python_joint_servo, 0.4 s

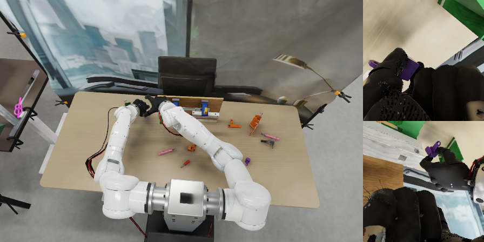R joints -38 -94 32 -75 -51 28 38, 520 211 245, -9 55 -83, -100 -7 6, 92, tips -72 -87 202, -63 -212 199, -21 -125 110, -6 -125 109, 8 -117 98. L joints 62 -61 -74 -69 81 -31 -23, 589 285 91, 1 -16 -99, 100 -7 2, 18, tips -10 129 204, -2 154 195, -19 123 108, -9 124 93, 8 116 92. Camera -135 20 1262, 50 2 -86, 7 -100 2
right.servo_j([-0.668, -1.634, 0.562, -1.300, -0.887, 0.488, 0.658])
right.gripper.move(0.092)
right.move_thumb(-0.072, -0.087, 0.202)
right.move_index(-0.063, -0.212, 0.199)
right.move_middle(-0.021, -0.125, 0.110)
right.move_ring(-0.006, -0.125, 0.109)
right.move_little(0.008, -0.117, 0.098)
left.servo_j([1.087, -1.072, -1.294, -1.207, 1.415, -0.535, -0.405])
left.gripper.move(0.018)
left.move_thumb(-0.010, 0.129, 0.204)
left.move_index(-0.002, 0.154, 0.195)
left.move_middle(-0.019, 0.123, 0.108)
left.move_ring(-0.009, 0.124, 0.093)
left.move_little(0.008, 0.116, 0.092)

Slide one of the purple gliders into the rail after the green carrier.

right.servo_j([-0.668, -1.634, 0.561, -1.299, -0.889, 0.488, 0.656])
right.gripper.move(0.094)
left.servo_j([1.247, -1.077, -1.526, -1.363, 1.009, -0.602, -0.507])
left.gripper.move(0.000)
